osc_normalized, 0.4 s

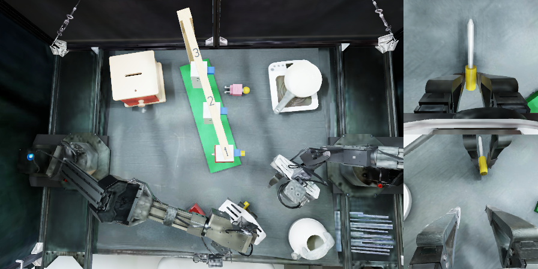R -84 -188 72, -54 47 -70, 68 74 -2, 35. L -146 -95 25, 14 -9 -99, 66 75 3, 14. Camera 3 2 851, 11 5 -99, 1 -100 -5

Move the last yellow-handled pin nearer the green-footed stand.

[0.000, 0.000, 0.000, 0.000, 0.000, 0.000, -0.06, 0.007, -0.023, -0.058, 0.003, 0.003, -0.035, 1.00]
